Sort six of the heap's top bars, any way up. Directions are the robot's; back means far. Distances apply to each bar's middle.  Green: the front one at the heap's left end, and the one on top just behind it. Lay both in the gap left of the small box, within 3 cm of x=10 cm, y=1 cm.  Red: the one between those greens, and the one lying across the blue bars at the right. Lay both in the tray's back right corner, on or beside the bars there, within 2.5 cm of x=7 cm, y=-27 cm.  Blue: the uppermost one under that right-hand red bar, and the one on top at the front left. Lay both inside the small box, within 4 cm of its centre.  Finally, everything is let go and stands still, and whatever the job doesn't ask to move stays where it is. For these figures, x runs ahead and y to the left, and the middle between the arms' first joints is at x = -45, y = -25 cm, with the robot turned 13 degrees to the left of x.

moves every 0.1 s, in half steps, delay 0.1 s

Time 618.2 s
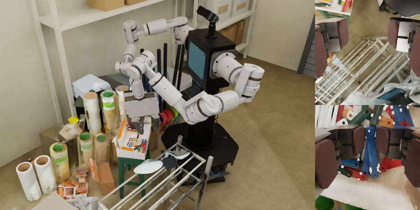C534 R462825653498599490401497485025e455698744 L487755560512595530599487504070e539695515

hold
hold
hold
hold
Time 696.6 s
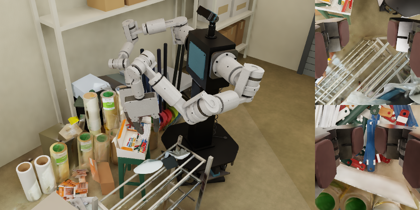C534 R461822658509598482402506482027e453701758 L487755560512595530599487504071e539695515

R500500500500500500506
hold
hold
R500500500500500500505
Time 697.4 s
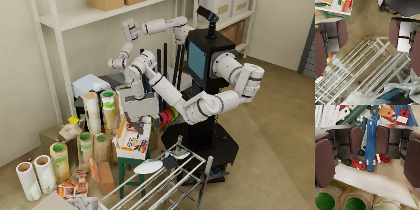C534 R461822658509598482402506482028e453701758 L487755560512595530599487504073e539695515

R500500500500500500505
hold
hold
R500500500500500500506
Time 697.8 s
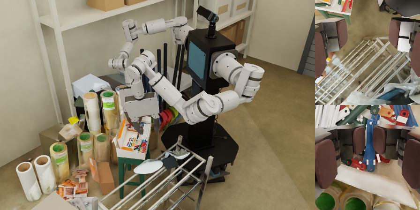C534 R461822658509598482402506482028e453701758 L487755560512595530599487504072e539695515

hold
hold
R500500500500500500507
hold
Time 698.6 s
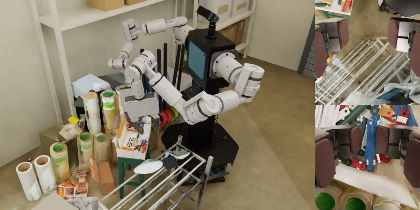C534 R461822658509598482402506482028e453701758 L487755560512595530599487504069e539695515

R500500500500500500507
hold
hold
R500500500500500500506
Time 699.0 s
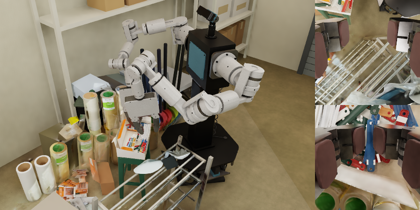C534 R461822658509598482402506482028e453701758 L487755560512595530599487504070e539695515

hold
hold
R500500500500500500507
hold
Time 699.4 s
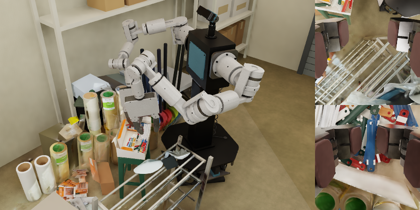C534 R461822658509598482402506482032e453701758 L487755560512595530599487504071e539695515

hold
R500500500500500500506
hold
hold
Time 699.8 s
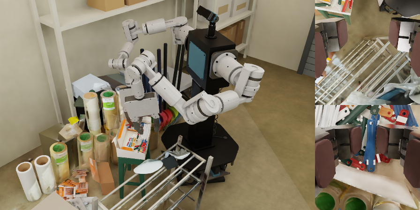C534 R461822658509598482402506482027e453701758 L487755560512595530599487504073e539695515

R500500500500500500506
hold
hold
R500500500500500500508
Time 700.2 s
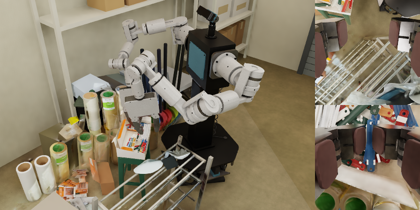C534 R461822658509598482402506482028e453701758 L487755560512595530599487504072e539695515

hold
hold
R500500500500500500507
hold
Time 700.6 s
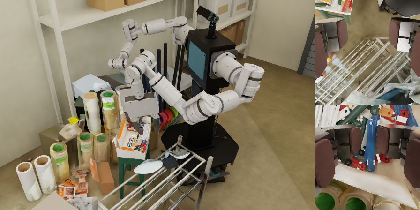C534 R461822658509598482402506482032e453701758 L487755560512595530599487504070e539695515

hold
R500500500500500500508
hold
hold
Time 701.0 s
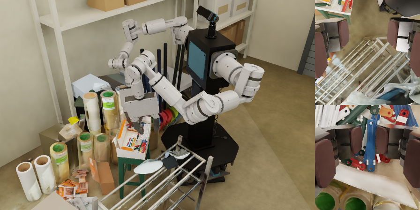C534 R461822658509598482402506482027e453701758 L487755560512595530599487504070e539695515

R500500500500500500507
hold
R500502500
hold
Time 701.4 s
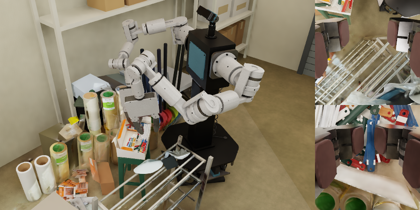C534 R461822658509598481402506482029e453701758 L487755560512595530599487504071e539695515

R500504500
R500506500
R500506500
R501506502
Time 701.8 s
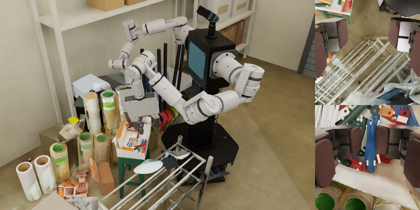C534 R461823658509598481402506482028e453701758 L487755560512595530599487504072e539695515

R500506500
hold
hold
hold
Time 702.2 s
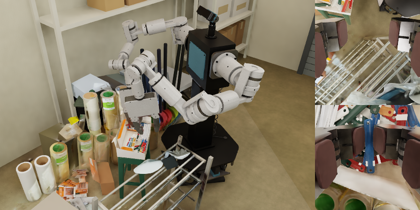C534 R461824658509598481402506482028e454702758 L487755560512595530599487504073e539695515

hold
hold
hold
hold
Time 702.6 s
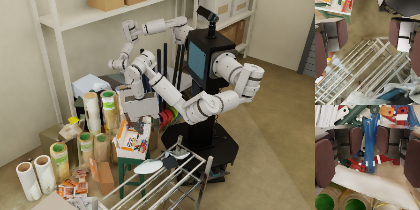C534 R461824658509598481402506482032e454702758 L487755560512595530599487504071e539695515

hold
hold
hold
hold
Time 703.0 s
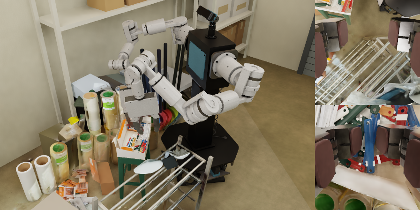C534 R461824658509598481402506482028e454702758 L487755560512595530599487504070e539695515

hold
hold
hold
hold
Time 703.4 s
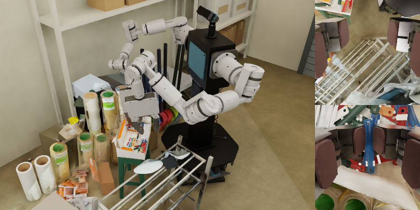C534 R461824658509598481402506482028e454702758 L487755560512595530599487504070e539695515

hold
hold
hold
hold
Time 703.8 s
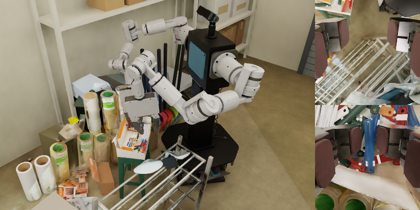C534 R461824658509598481402506482032e454702758 L487755560512595530599487504071e539695515

hold
hold
hold
hold
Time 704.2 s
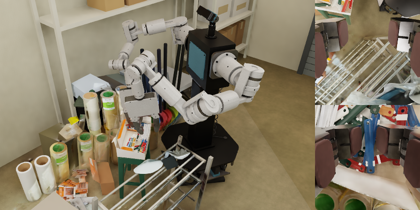C534 R461824658509598481402506482027e454702758 L487755560512595530599487504072e539695515

R500500500500500500505
hold
hold
R500500500500500500507
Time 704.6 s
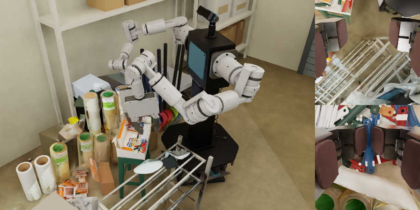C534 R461824658509598481402506482025e454702758 L487755560512595530599487504073e539695515

R500502500
hold
R501500502500500500506
hold
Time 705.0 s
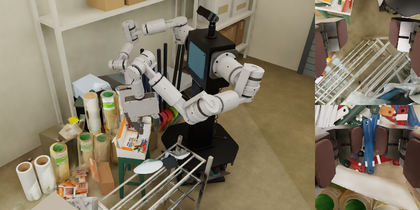C534 R461824658509598481402506482030e454702758 L487755560512595530599487504071e539695515

hold
hold
hold
hold
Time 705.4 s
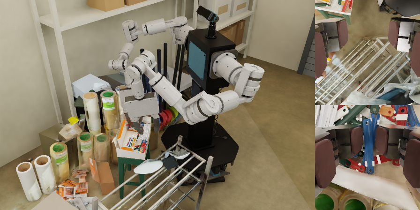C534 R461824658509598481402506482026e454702758 L487755560512595530599487504070e539695515

L500500500500500500505
hold
hold
hold
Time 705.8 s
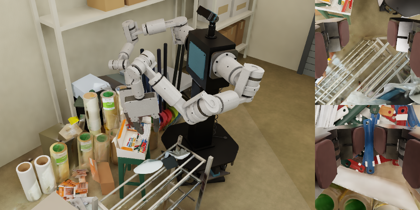C534 R461824658509598481402506482024e454702758 L487755560512595530599487504070e539695515

R500500500500500500506
hold
hold
R500500500500500500505
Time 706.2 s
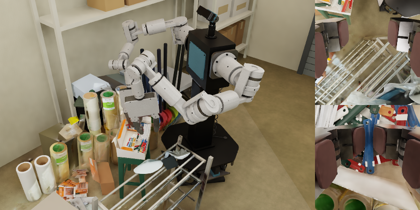C534 R461824658509598481402506482027e454702758 L487755560512595530599487504071e539695515

hold
hold
R500500500500500500506
hold
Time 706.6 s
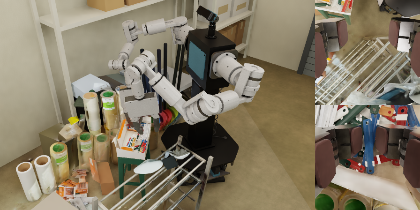C534 R461824658509598481402506482029e454702758 L487755560512595530599487504073e539695515

hold
R500500500500500500506
hold
hold
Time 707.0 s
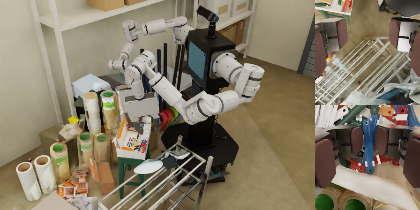C534 R461824658509598481402506482026e454702758 L487755560512595530599487504072e539695515

hold
hold
hold
R500502500
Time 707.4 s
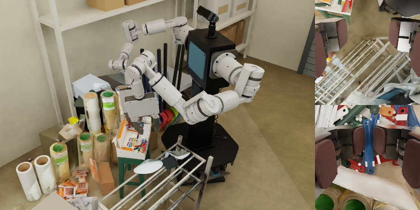C534 R461824658509598481402506482024e454702758 L487755560512595530599487504071e539695515

hold
hold
hold
hold
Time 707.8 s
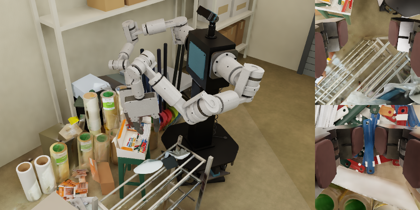C534 R461824658509598481402506482027e454702758 L487755560512595530599487504070e539695515

hold
hold
hold
hold
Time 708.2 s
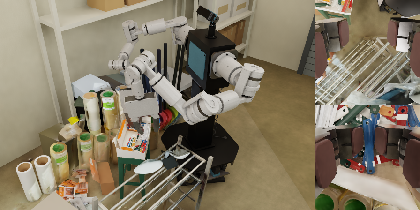C534 R461824658509598481402506482027e454702758 L487755560512595530599487504069e539695515

hold
hold
hold
hold
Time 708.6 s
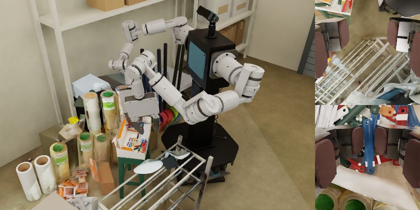C534 R461824658509598481402506482027e454702758 L487755560512595530599487504070e539695515

hold
hold
hold
hold
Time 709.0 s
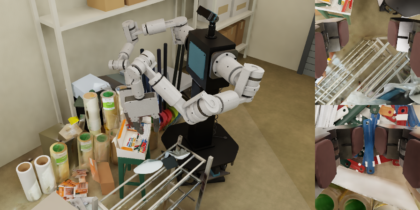C534 R461824658509598481402506482027e454702758 L487755560512595530599487504071e539695515

hold
hold
L500500500500500500505
hold
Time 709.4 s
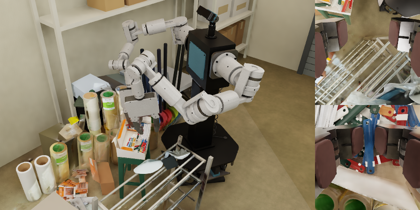C534 R461824658509598481402506482027e454702758 L487755560512595530599487504073e539695515

hold
hold
hold
hold
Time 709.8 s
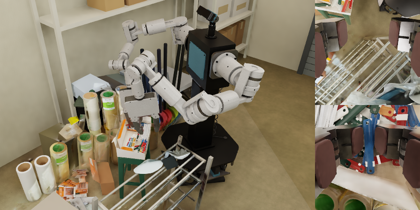C534 R461824658509598481402506482027e454702758 L487755560512595530599487504072e539695515

hold
hold
hold
hold
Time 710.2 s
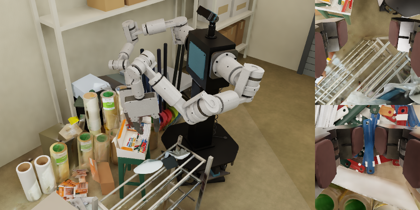C534 R461824658509598481402506482027e454702758 L487755560512595530599487504071e539695515

hold
hold
hold
hold
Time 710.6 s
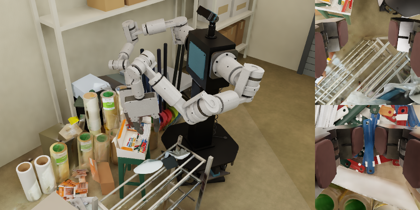C534 R461824658509598481402506482027e454702758 L487755560512595530599487504070e539695515

hold
hold
hold
hold
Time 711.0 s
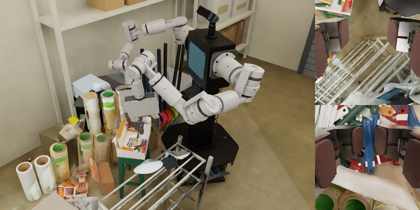C534 R461824658509598481402506482027e454702758 L487755560512595530599487504070e539695515

hold
hold
hold
hold
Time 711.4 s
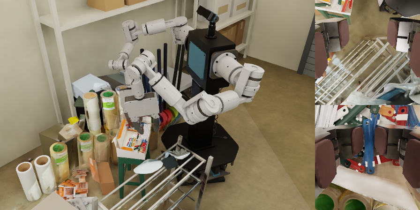C534 R461824658509598481402506482027e454702758 L487755560512595530599487504071e539695515

hold
hold
hold
hold
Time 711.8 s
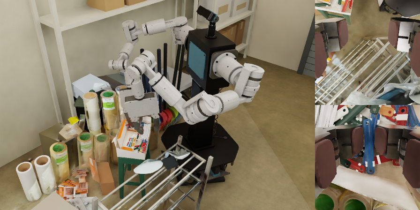C534 R461824658509598481402506482027e454702758 L487755560512595530599487504072e539695515

hold
hold
hold
hold
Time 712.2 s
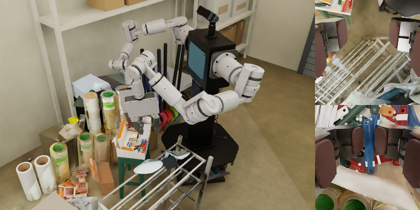C534 R461824658509598481402506482027e454702758 L487755560512595530599487504073e539695515

hold
hold
hold
R499494498
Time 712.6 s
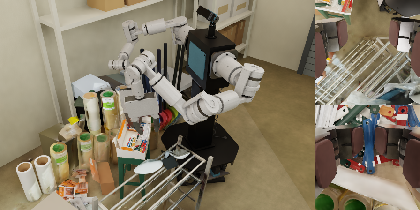C534 R461824658509598481402506482027e454702758 L487755560512595530599487504071e539695515

R501486497
R500488496499500503500
R499494494495500504506
R500498496495500503500
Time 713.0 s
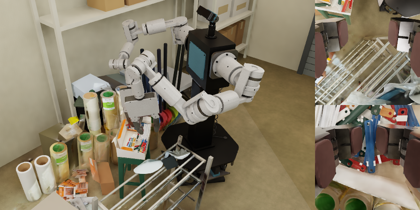C534 R461823657508598481402505482030e453701758 L487755560512595530599487504070e539695515

R499500498496500502500
R499498498495500504505
R501498497495500504500
R501498497495498503500
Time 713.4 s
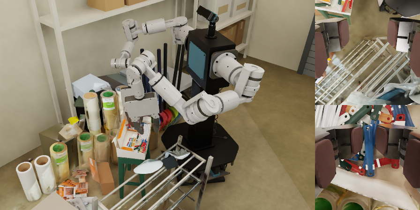C534 R461822656506597477402502481026e453701761 L487755560512595530599487504070e539695515

R499500498496500502505
hold
R500504500
R500506500
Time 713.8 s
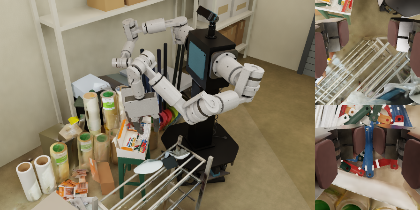C534 R461822656505597475402500481024e453701763 L487755560512595530599487504071e539695515

R500504500
hold
hold
R500500500500500500506
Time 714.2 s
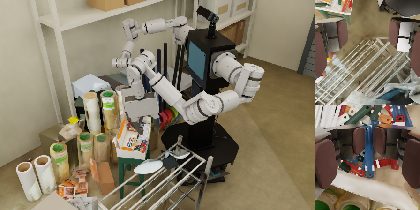C534 R461823656505597475402500481027e453701763 L487755560512595530599487504073e539695515

hold
hold
R500500500500500500506
hold
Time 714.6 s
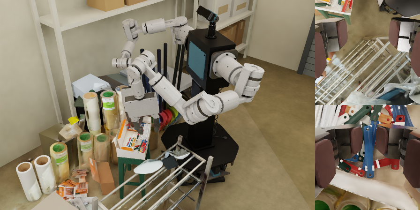C534 R461823656505597475402500481029e453701763 L487755560512595530599487504073e539695515

hold
R500500500502500499506
hold
hold
